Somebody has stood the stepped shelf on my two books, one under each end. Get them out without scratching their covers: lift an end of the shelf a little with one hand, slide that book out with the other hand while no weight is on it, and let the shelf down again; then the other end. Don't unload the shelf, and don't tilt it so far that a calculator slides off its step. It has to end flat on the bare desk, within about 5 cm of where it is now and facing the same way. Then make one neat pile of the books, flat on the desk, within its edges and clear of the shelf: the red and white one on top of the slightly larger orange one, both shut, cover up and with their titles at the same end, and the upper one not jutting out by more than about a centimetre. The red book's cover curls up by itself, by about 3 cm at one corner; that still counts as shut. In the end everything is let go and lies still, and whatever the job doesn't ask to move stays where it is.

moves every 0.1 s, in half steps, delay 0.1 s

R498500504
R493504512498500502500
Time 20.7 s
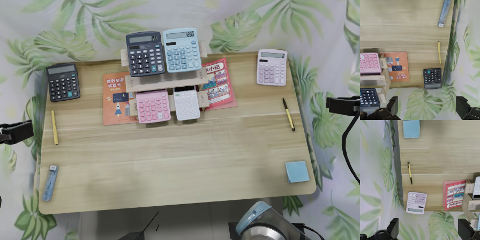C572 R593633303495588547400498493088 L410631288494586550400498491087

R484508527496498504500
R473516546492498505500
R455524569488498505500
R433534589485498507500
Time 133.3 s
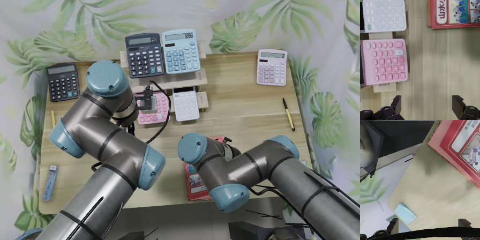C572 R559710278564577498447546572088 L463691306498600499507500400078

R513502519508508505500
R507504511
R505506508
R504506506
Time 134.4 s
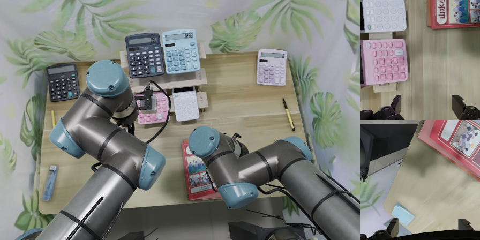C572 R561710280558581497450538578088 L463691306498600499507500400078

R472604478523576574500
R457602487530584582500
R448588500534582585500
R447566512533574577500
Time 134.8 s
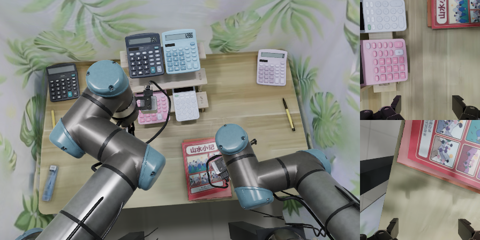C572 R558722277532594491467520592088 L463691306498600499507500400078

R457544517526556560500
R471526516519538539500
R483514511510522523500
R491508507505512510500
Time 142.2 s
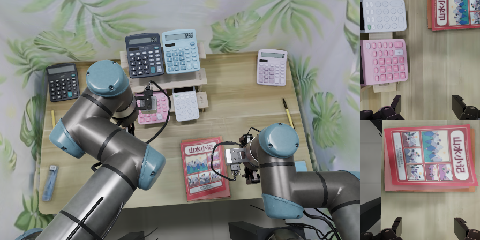C572 R552710279500600499492501600079 L463691306498600499507500400078

hold
hold
hold
hold
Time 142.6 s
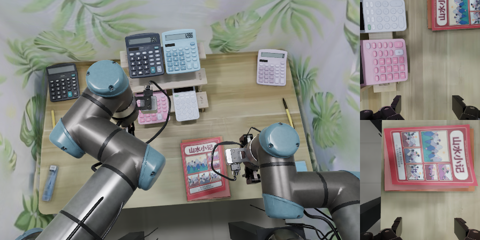C572 R552710279500600500492500600079 L463691306498600499507500400078

hold
hold
hold
hold
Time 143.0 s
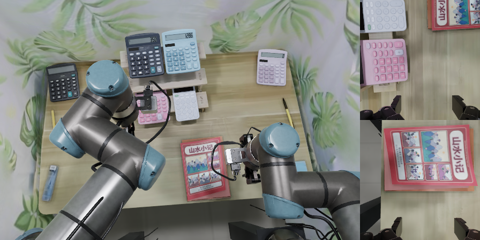C572 R552710279500600500492500600079 L463691306498600499507500400078

done
